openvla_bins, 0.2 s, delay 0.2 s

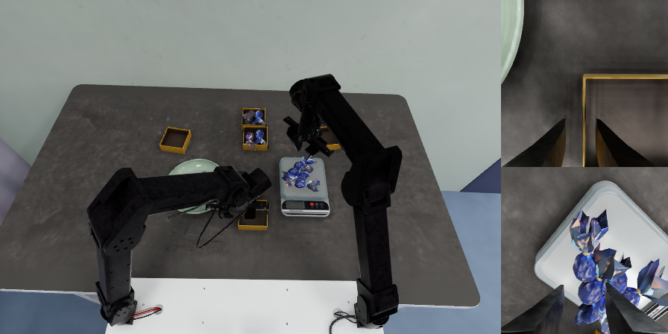R 157 -43 881, 0 57 82, 63 64 -44, 32. L -36 136 869, -1 35 94, 100 2 0, 23. Camera 827, 0 -55 -83

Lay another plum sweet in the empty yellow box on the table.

128 128 128 128 128 128 89 128 123 120 128 128 128 69
